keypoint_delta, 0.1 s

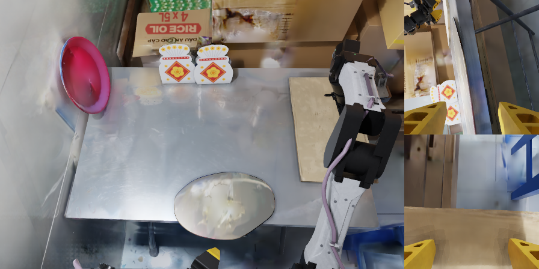R 413 792 480, 49 87 1, 4 -1 -100, 61. L -3 811 79, 56 26 79, -17 97 -19, 43. Camera 825, -3 89 46, 100 4 0

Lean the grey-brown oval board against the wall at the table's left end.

R500500500500500496500500505 L517502510490503504490494507
